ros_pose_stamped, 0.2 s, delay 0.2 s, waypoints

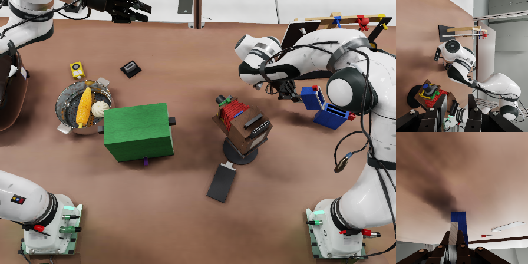R 485 -429 91, -33 -73 -59, 91 -41 0, 11. L 517 158 502, 0 -91 -42, 1 -42 91, 33. Camera -151 -7 1105, 42 0 -91, 2 -100 1
right_pose: {position: {x: 0.4846, y: -0.4288, z: 0.0915}, orientation: {x: 0.750, y: 0.482, z: -0.380, w: 0.246}}
right_gripper: {position: 0.0111}
left_pose: {position: {x: 0.5175, y: 0.1578, z: 0.5020}, orientation: {x: 0.842, y: 0.004, z: 0.000, w: 0.539}}
left_gripper: {position: 0.0335}

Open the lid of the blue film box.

right_pose: {position: {x: 0.4901, y: -0.4311, z: 0.0910}, orientation: {x: 0.744, y: 0.489, z: -0.381, w: 0.248}}
right_gripper: {position: 0.0000}
left_pose: {position: {x: 0.5169, y: 0.1584, z: 0.5027}, orientation: {x: 0.842, y: 0.005, z: 0.002, w: 0.540}}
left_gripper: {position: 0.0337}
